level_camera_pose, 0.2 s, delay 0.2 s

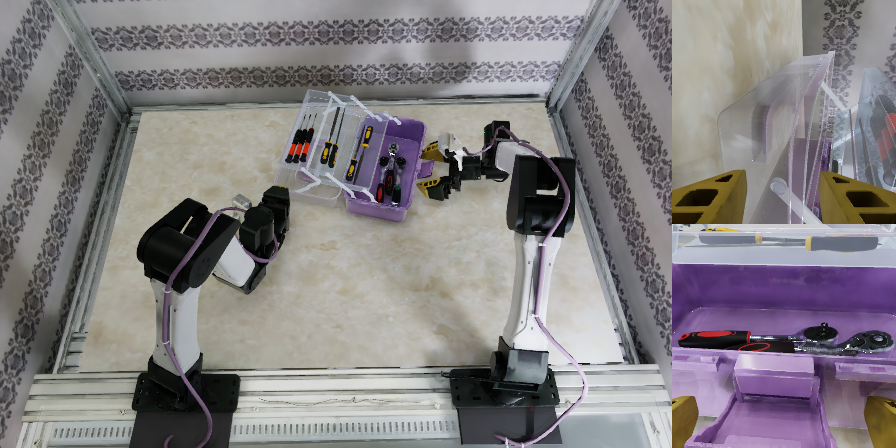R 191 919 667, -95 28 16, 17 2 99, 84. L -137 909 589, 21 27 94, 8 -96 26, 33. Camera 965, -2 87 49, 100 2 0
R548730417405528516517502599084 L466727397521527594508404526033

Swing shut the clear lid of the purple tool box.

R548730417405528516517501599084 L466727399521527594508404526034
